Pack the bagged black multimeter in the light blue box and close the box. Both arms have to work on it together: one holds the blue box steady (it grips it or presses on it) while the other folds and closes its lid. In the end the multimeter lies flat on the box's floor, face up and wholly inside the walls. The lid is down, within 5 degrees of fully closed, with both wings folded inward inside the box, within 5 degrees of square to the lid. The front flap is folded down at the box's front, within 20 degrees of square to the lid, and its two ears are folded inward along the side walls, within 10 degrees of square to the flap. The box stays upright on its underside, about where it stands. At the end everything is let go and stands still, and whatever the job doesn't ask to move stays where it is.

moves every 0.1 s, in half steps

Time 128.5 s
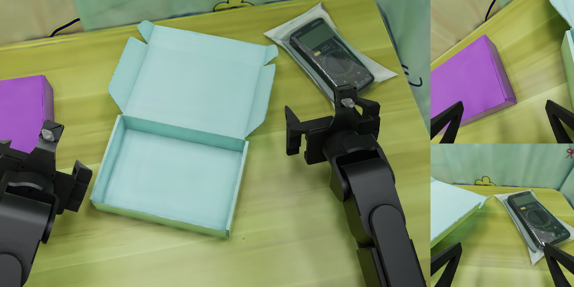C566 R541674345479538590597499523100e578670231 L433674322484563576590541484099e424664212

R501504506498498500500e498500508
R501514523491494496500e497502526
R510526547479492491500e494502556
R522530570474490488500e492500584
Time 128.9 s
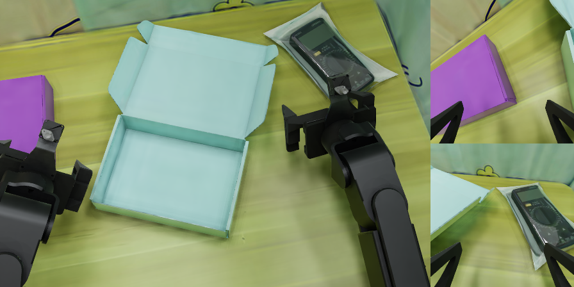C566 R540678350475549583595497531100e577670238 L433674322484563576590541484100e424664212

R532530580468488485500e495494601
R544530583463486484500e495486611
R548518582462484486500e493478617
R552504574464486488500e491470617
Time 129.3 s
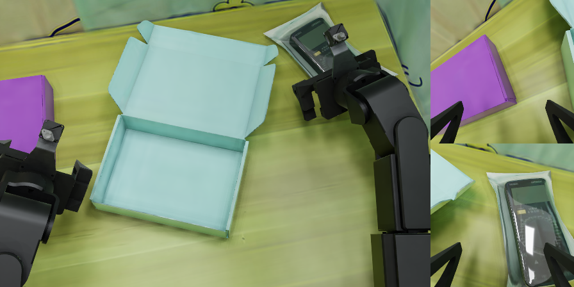C566 R546682364472573563589495545100e575667259 L433674322484563576590541484100e424664212

R550492564468486489500e493464609
R544482552471486492500e494462597
R536478542477486495500e495462583
R528478533484490497500e497468563
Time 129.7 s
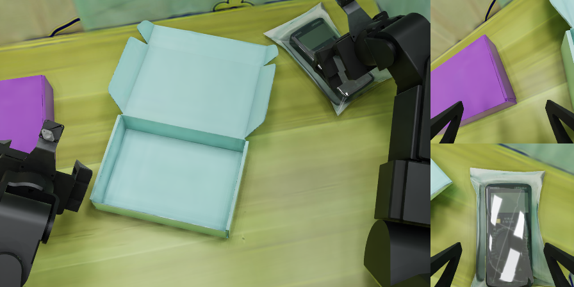C566 R554678373472585545583498556100e573661277 L433674322484563576590541484100e424664212

R521488519490496500500e500480537
R509498508e503492515
R505502503
R503500503
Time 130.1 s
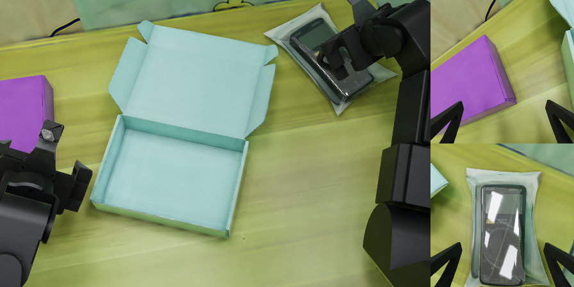C566 R555678374472586541582500557100e573659280 L433674322484563576590541484100e424664212

R503500503
R505500503
R503498503
hold
hold
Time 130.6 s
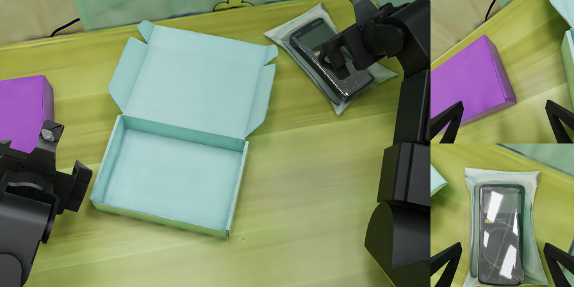C566 R555678374471586541582500557100e573659281 L433674322484563576590541484100e424664212

hold
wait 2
R498510502
R493518505
R494532509
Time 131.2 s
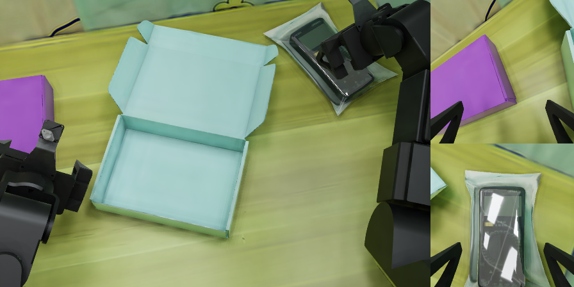C566 R555679376470585542582501557100e573659281 L433674322484563576590541484100e424664212

R492538510
R495526505
R497522505
R498522510
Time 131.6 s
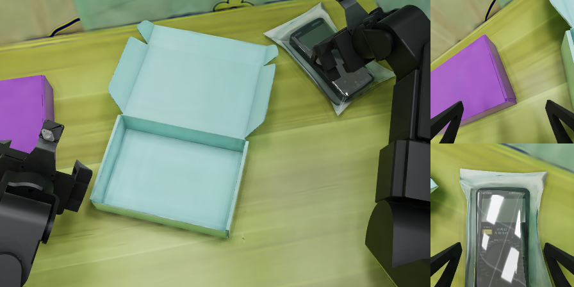C566 R553684377470586542582501557100e574658282 L433674322484563576590541484100e424664212

R496524507
R499520504
R499516504
R501514504
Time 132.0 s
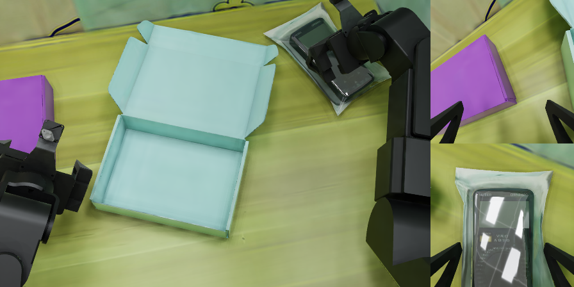C566 R552687379470586542582501557100e574657283 L433674322484563576590541484100e424664212

R499516504
R499516504
R499516506
R501512504
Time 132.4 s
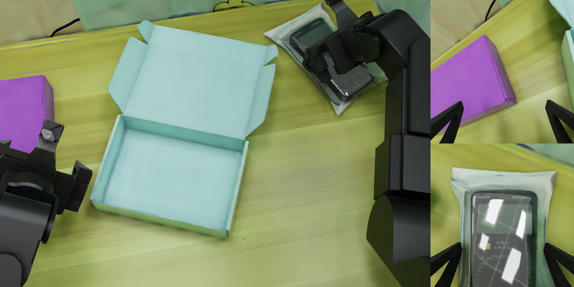C566 R551689380470586542582501557100e574657283 L433674322484563576590541484100e424664212

R504506501
R506504499
R504502499
R504502499
R502502498
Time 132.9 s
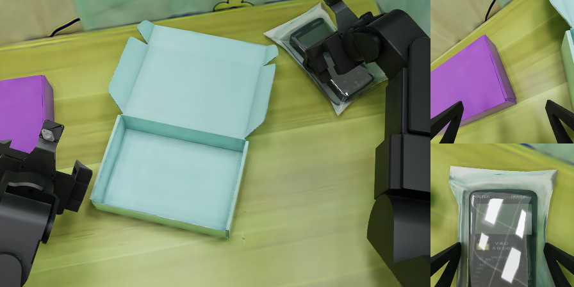C566 R551690380470586541582501557100e574657284 L433674322484563576590541484100e424664212

hold
hold
hold
R500500500500500498466
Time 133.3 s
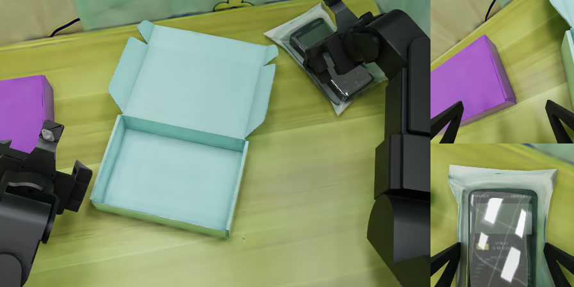C566 R551690380471586541582500557092e574657284 L433674322484563576590541484100e424664212

R500500500500500498466
R500500500500500500482
R500502500500500500489
R500502500500500500489
R500500500500500500489
R500470500 L504468517502502490500
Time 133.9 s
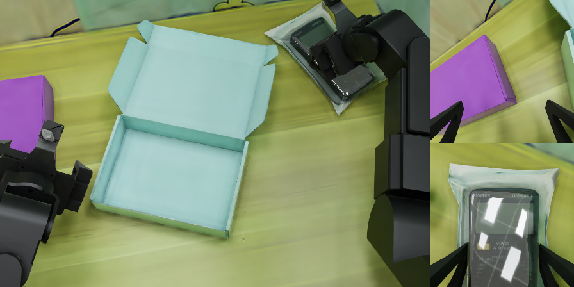C566 R552690379472587540582500557078e574657284 L433674322486564575590539483100e424663213

R500440500 L507438532503504478500
R493424505507500506490 L503434564510504480491
R489414514514500509490 L503454580512502480491
R483420515514500509490 L513494572503504478500
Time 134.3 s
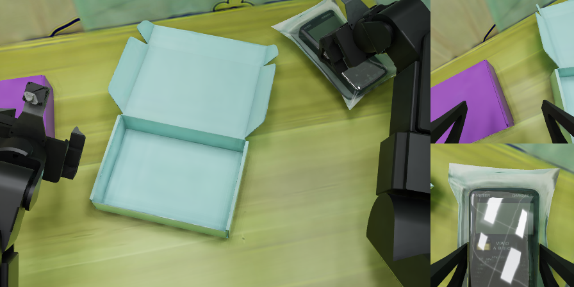C566 R554681378473588540583500556078e574657284 L436664333498562579595527481090e423663223

R475424511516500512490 L509510572499502477493
R474424507519498514490 L507504573501502478493
R476430505519498514490 L507500571502502480500
R485452503514500509490 L503502544499502485500
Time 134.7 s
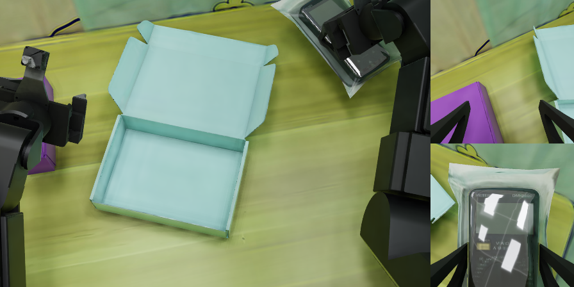C566 R553670379469582547582499557078e572657284 L438664346509560579597514479083e425662234

R484462501510500508490 L501506535499500487493
R482464498510498510490 L503502535501500488493
R480464498510498510490e503504495 L506500538501502488500
R484470497509500508490e508502493 L505496534502502490500
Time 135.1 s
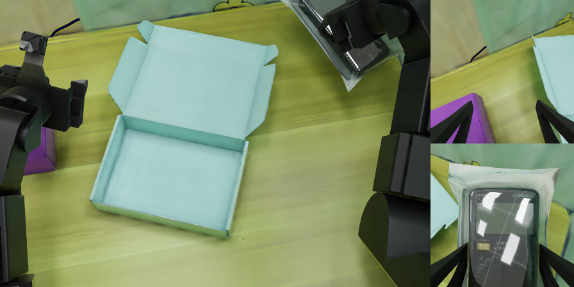C566 R550665379465578551582501557078e571657283 L439664352514559580597507477076e426660239

R488476497507498504490 L500500527500500492500
R498478500507500504490 L504502521500500492500
R500476500507500504490 L504498521500500492500
R500474500507500504490 L504498521499500494500
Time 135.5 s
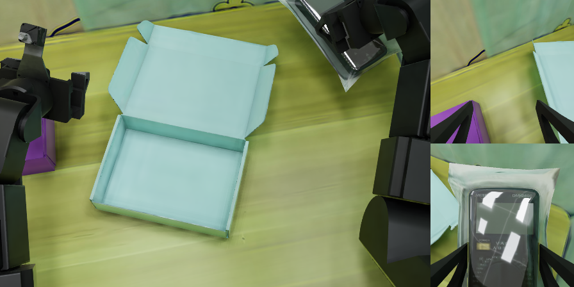C566 R549663379464577552582500557078e572658283 L440664355517559579597503477076e426660242

R500474500507500506490 L502496521501500494500
R500476500507500506490e519498496 L504496519501500494500
R500480500505500503490e519498496 L501498513
R504488499 L500498508
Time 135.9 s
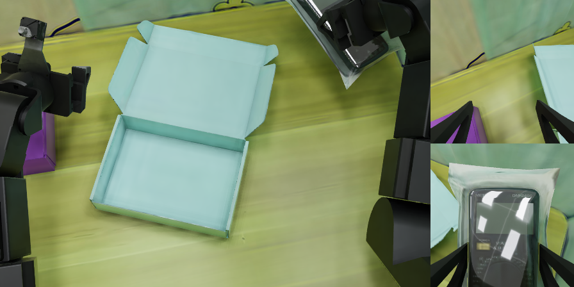C566 R550661379463576553582500557078e574657283 L440664357517558579597502477076e426659244

R498488500 L501496506
R496488499 L501496506
R498488500 L501496506
R498488500 L501496506
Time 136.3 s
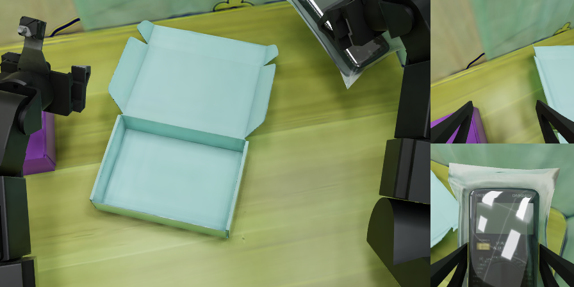C566 R550661379462575554582500557078e574657283 L440664357518558579597501477076e426659244

R498492500 L501496504
R498494500
hold
hold
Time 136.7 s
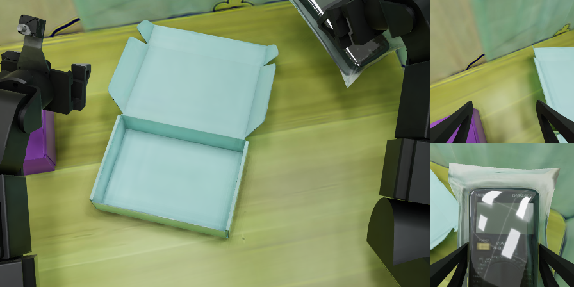C566 R550660379462575555582500557078e574657283 L440664358518558580597501477076e427659245

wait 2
R494498501e500500500
R478494497502496498490e502498502
R455486492505490495490e505496505
R431480487506484493490e510494508
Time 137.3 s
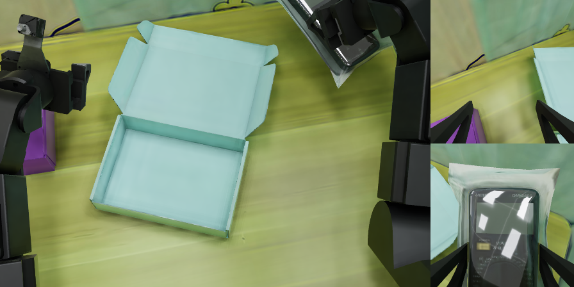C566 R543658378460574554580499560078e574657283 L440664358518558580597501477076e427659245

R415478478506478491490e514490513
R401484467504476489490e514488513
R390488452504472489490e514488513
R379496433503468488490e513488515
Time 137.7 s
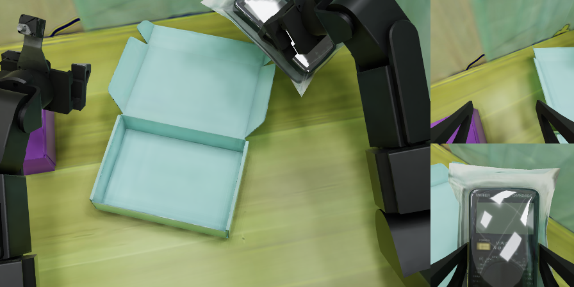C566 R521655370455575548568493573078e577655286 L440664358518558580597501477076e427659245

R379508417500466490490e511488515
R382520401498464489490e510488512
R391532389494464489490e508490512
R403538379492464488490e506490511
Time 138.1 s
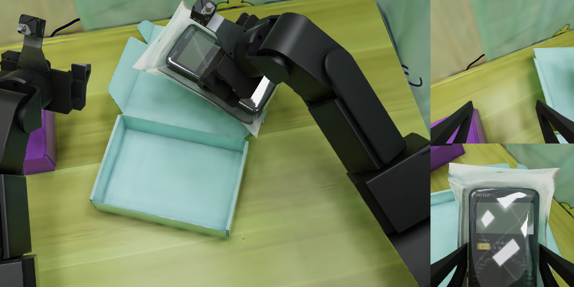C566 R496660349449580533547493588078e578653288 L440664358518558580597501477076e427659245

R420542377492468488490e506490511
R440544379490470488490e504492509
R456544388490474488490e503494507
R469536407491480492490e501496504
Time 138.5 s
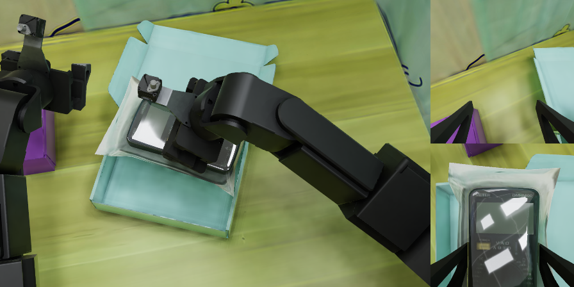C566 R483669325451585516528498596078e578651290 L440664358518558580597501477076e427659245

R482526429493484494490e503496503
R494516460497492495490e504498501
R501506488e502498500
hold
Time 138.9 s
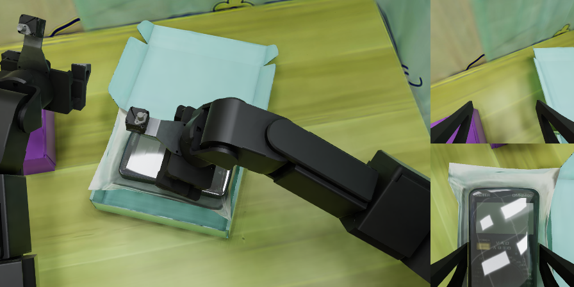C566 R481671317452587511523500597078e578651291 L440664358518558580597501477076e427659245

R505500505
R503500505
R503500505
R501500504
hold
R501500504
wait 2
R498532502
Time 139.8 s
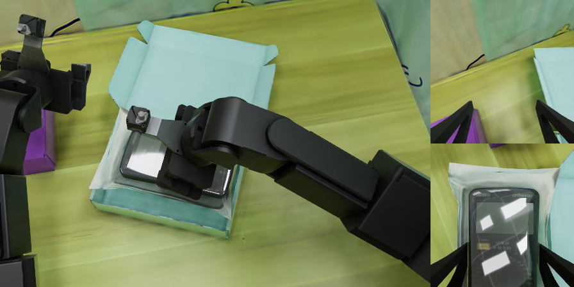C566 R481671318451586512523499597078e579651290 L440664358518558580597501477076e427659245

R494554501
R499564496
R499560494497500495490e503498503
R499548496e505494507
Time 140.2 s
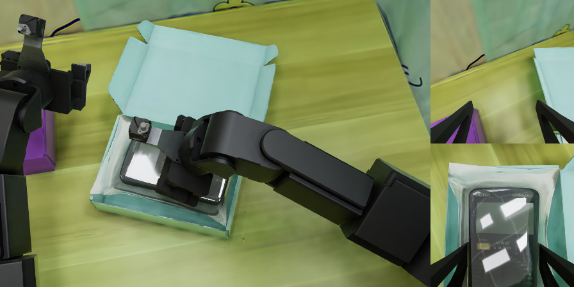C566 R480681317450586512523500597078e579652289 L440664358518558580597501477076e427659245

R504542499499498494490
R503532507
R501528506
R502520502
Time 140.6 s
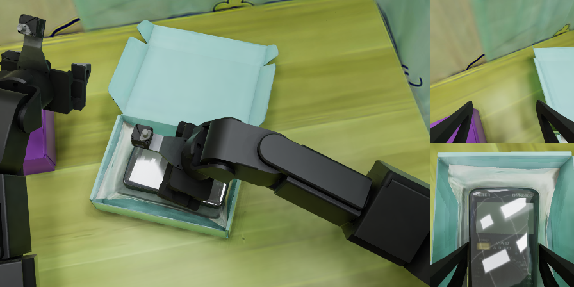C566 R481685318451586512523500597078e580652289 L440664358518558580597501477076e427659245

R500520498
R500522498
R500524498
R500526498
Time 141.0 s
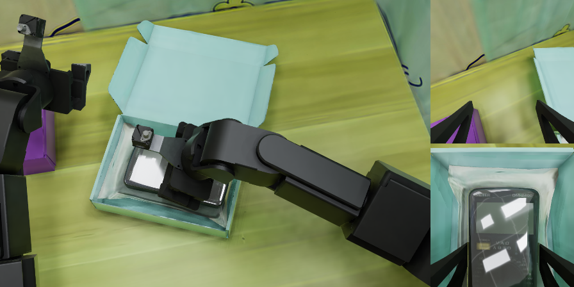C566 R481687318451586512523499597078e579652289 L440664358518558580597501477076e427659245

R501522496
R501518496
R499512496
R499510496500498498514
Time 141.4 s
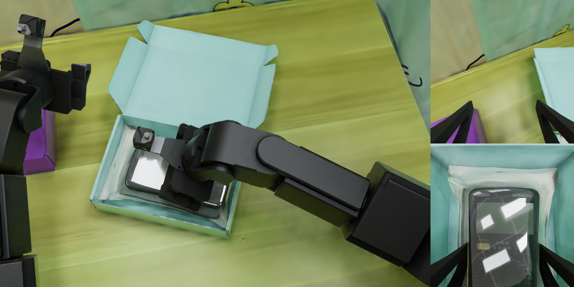C566 R481688318451586512523500597079e579652289 L440664358518558580597501477076e427659245

R499510496500498498512
R501510496500500498508
R501510496
R501508496
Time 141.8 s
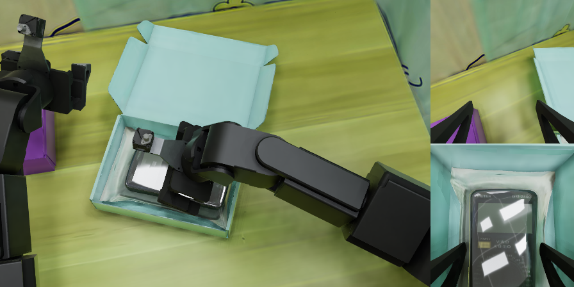C566 R481688318451586513523499597089e579652289 L440664358518558580597501477076e427659245

R501508496
R500506498
hold
hold
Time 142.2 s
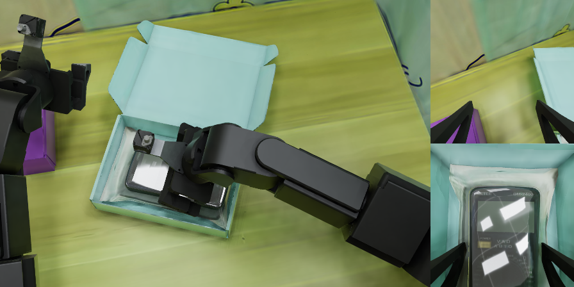C566 R481689318451587512523499597089e579652289 L440664358518558580597501477076e427659245

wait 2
R502470500
R506440499502504502500
R500414500504504509500
R505418507511514515500
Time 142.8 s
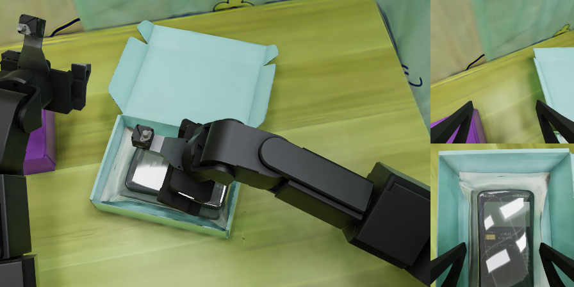C566 R482682318452586515527498596089e580652288 L440664358518558580597501477076e427659245

R515438515515526515500
R523454509515528515500
R522462501515528517500e524516466
R521460507517528518494e519514469
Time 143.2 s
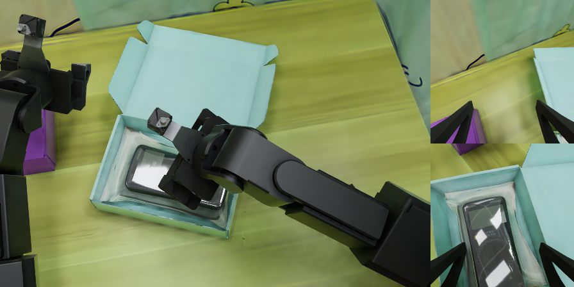C566 R486674321450579536549492587087e583656282 L440664358518558580597501477076e427659245

R521460507517526514494
R518464504513528515495 L510502500
R513462505515528517500 L522504503
R511458506514528519500 L530504502
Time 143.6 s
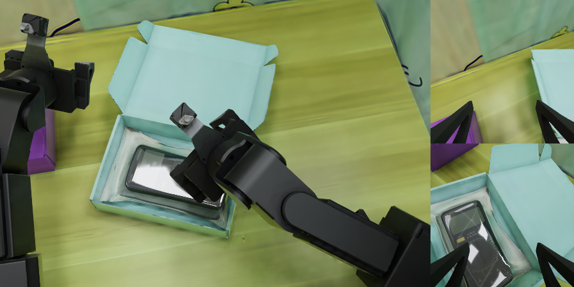C566 R492670324455570556568486572081e584659275 L442664358519557580597499478076e428659245

R505458503512528519500 L531506500
R508462510513530517500 L531506498
R510466512511530517500 L533506497
R517472518509532516495 L533504497
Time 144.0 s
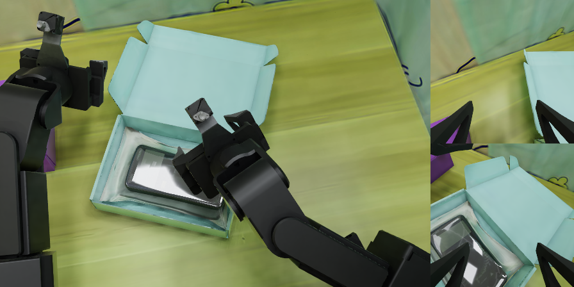C566 R496666327464560572584487553079e580664268 L447664360518557580598499478076e431660247

R520478521507532516495 L533504497
R523486527504534511500 L534506495
R524492530502536509500 L534506495
R527504536498536508500 L534508493
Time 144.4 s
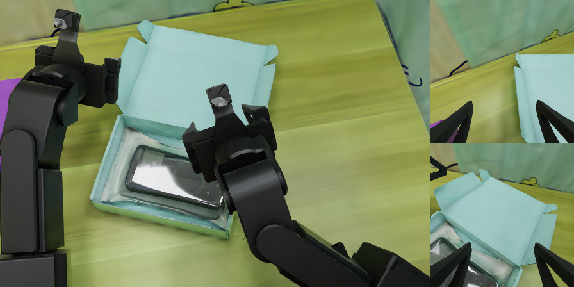C566 R501662333479554582595491530076e573666263 L453664361518557580598500478076e435661248

R529512537494536507500 L534510493
R534512540495538505500 L535512491
R530510541497536505500 L535514491
R526506540497532505500 L533514491
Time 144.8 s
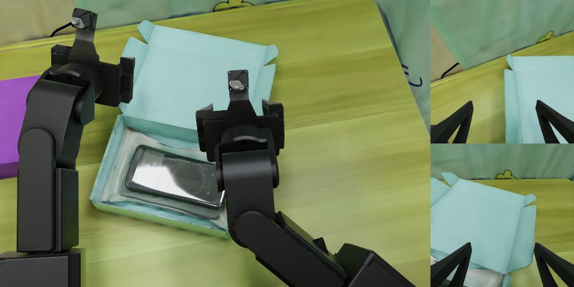C566 R509666340500556583600494504076e566668262 L458664361518557580598500478076e438662249

R523502538497528503500 L528512492
R517494534499524504500 L522510490
R506496522499514504500 L515510489
R504496517499510504500 L512512490
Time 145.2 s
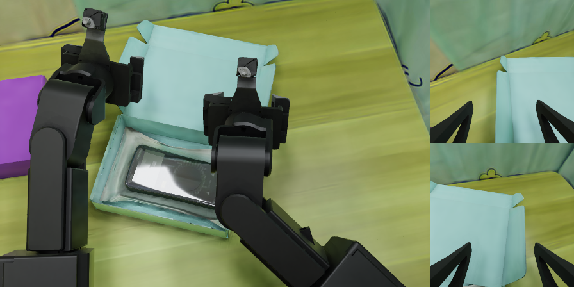C566 R512667344510557582599495491076e561668263 L461665361519557580597500478076e440662249

R508494518501512504500e493492523 L512512490
R508490522501514504500e492490529 L515512489
R505488524502510500500 L515512489
R506494518502510500500 L515512489
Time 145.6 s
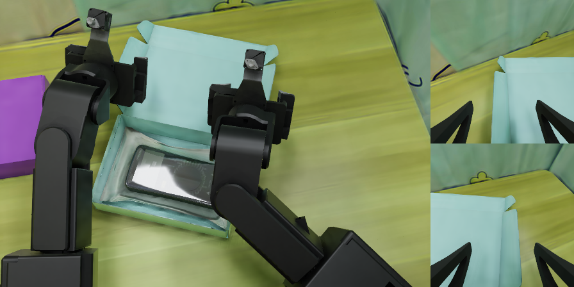C566 R515667346517557581598496482076e560667266 L463665361519557580597500478076e441662249

R507496516499510504500 L514510491
R501492515499508504500 L512510490
R501488515501506504500 L508510490
R496490509e497494516 L506510489e494502491
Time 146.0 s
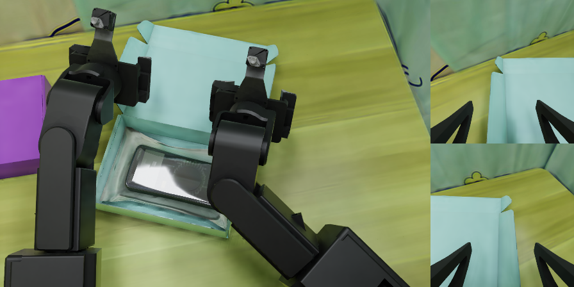C566 R517668348520557579597497477076e559667266 L464665362518557580598500478076e442662250

R494490507e499494514 L504510489e492502490
R496488509 L504510489
R496492507 L495508493
R499496506 L495506495
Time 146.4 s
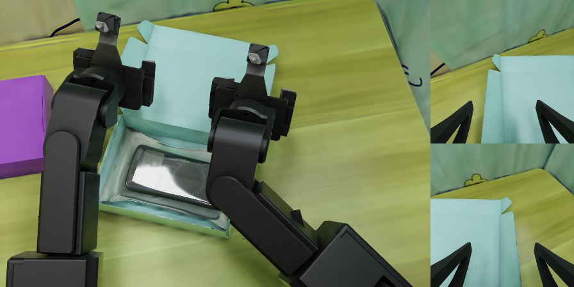C566 R516667348520557579597498477076e559666267 L465666361519557580597500477076e442663249

R499498504
hold
hold
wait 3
R496524499 L502526498
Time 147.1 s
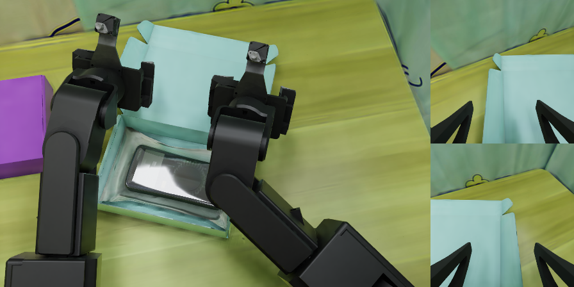C566 R516667349519557580597499477076e558666268 L465666360519556580597500477076e441663248

R492550498 L502550498
R493562492 L501568494
R496562489 L495576495491498502500
R495542485497498497460e507502495 L497550497494498501460
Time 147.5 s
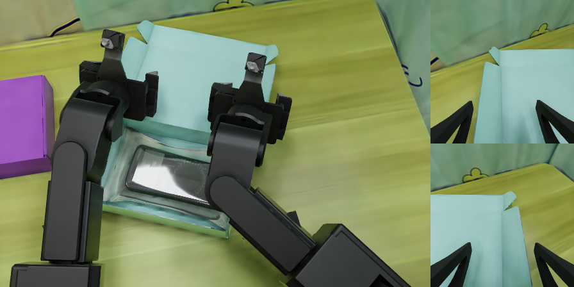C566 R516675350520556580597499476068e559666267 L465674360519555581597500477068e441664246

R495522487497498497460e506500501 L496528499494498501460
R495506493500496498460 L498514502496500501460
R507508497498500498461 L500512502498500502461
R507504497500500498476 L498512502498500502476
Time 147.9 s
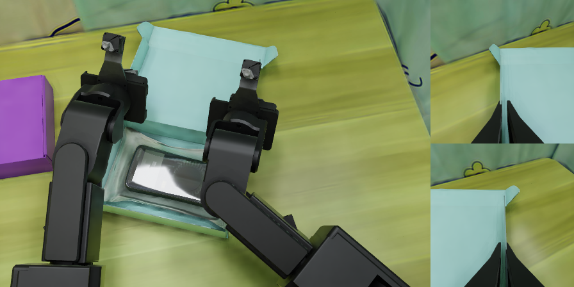C566 R514677349519557580597499477004e559666267 L465675360518556581598500478004e441664246

R507504497500500498495 L498512500496500501495
R505504497 L504512501
R504502499 L502510500
R504502499 L500510500
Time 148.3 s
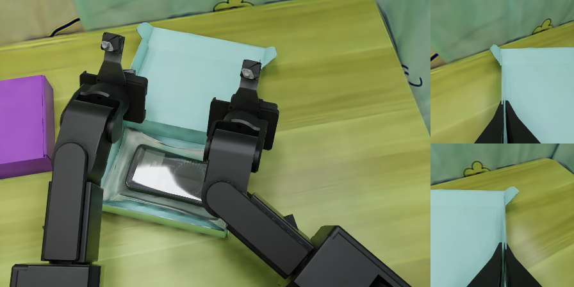C566 R514677349519557580597499478002e559666267 L465675360518556581598501478002e441664246

R503496497509500498498 L498506498507500497499
R503490497517500496498 L498500498515500495499
R499490494517500496498 L496498491517498496499
R494490491519500496498 L493498486517498496499
